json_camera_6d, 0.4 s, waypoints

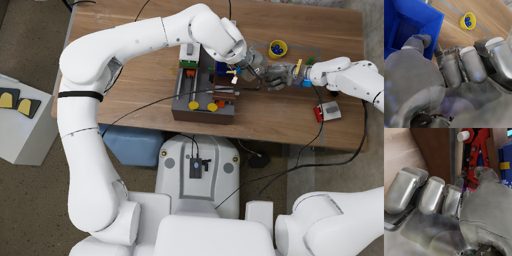R 225 -195 891, -93 29 23, -21 12 -97, 26, tips -61 -143 236, -58 -178 236, -29 -143 139, -8 -144 134, 11 -149 126. L 159 -228 829, -12 -57 81, 93 21 29, 0, tips -57 161 215, -57 171 216, -33 153 124, -12 156 120, 8 161 112. Camera 1037, 0 -20 -98
{"right": {"position": [0.225, -0.195, 0.891], "rotation": [0.313, 0.949, 0.046, -0.207, 0.115, -0.971], "gripper": 0.026, "thumb": [-0.061, -0.143, 0.236], "index": [-0.058, -0.178, 0.236], "middle": [-0.029, -0.143, 0.139], "ring": [-0.008, -0.144, 0.134], "little": [0.011, -0.149, 0.126]}, "left": {"position": [0.159, -0.228, 0.829], "rotation": [0.336, -0.795, -0.505, 0.934, 0.213, 0.287], "gripper": 0.000, "thumb": [-0.057, 0.161, 0.215], "index": [-0.057, 0.171, 0.216], "middle": [-0.033, 0.153, 0.124], "ring": [-0.012, 0.156, 0.120], "little": [0.008, 0.161, 0.112]}}

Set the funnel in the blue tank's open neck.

{"right": {"position": [0.225, -0.195, 0.891], "rotation": [0.312, 0.949, 0.046, -0.207, 0.116, -0.972], "gripper": 0.028, "thumb": [-0.061, -0.143, 0.236], "index": [-0.058, -0.178, 0.236], "middle": [-0.029, -0.143, 0.139], "ring": [-0.008, -0.144, 0.134], "little": [0.011, -0.149, 0.126]}, "left": {"position": [0.159, -0.227, 0.833], "rotation": [0.336, -0.796, -0.504, 0.934, 0.213, 0.286], "gripper": 0.000, "thumb": [-0.057, 0.161, 0.215], "index": [-0.057, 0.170, 0.216], "middle": [-0.033, 0.153, 0.124], "ring": [-0.012, 0.156, 0.120], "little": [0.008, 0.161, 0.112]}}
